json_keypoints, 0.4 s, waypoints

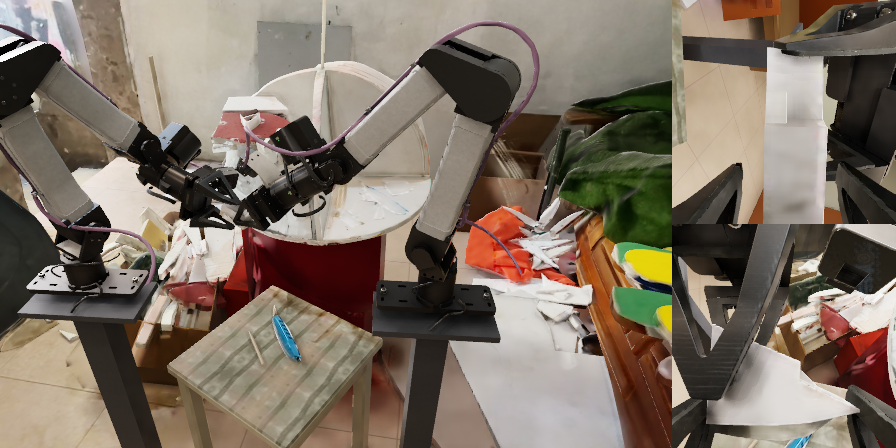R 130 36 707, 26 78 -57, 95 -32 0, 70. L 112 69 711, -31 -89 -33, -7 -32 94, 53. Camera -647 -187 1158, 85 6 -52, 7 -100 0
{"right": {"points": [99.1, -57.3, 775.2, 87.6, 50.3, 706.6, 173.2, 21.6, 706.5]}, "left": {"points": [149.5, 175.6, 750.1, 109.4, 56.8, 745.3, 114.4, 80.5, 676.3]}}

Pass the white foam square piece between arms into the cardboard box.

{"right": {"points": [99.1, -57.3, 775.2, 106.7, 43.9, 706.5, 154.1, 28.0, 706.5]}, "left": {"points": [153.9, 173.4, 750.7, 116.4, 53.7, 744.3, 123.6, 78.4, 674.4]}}
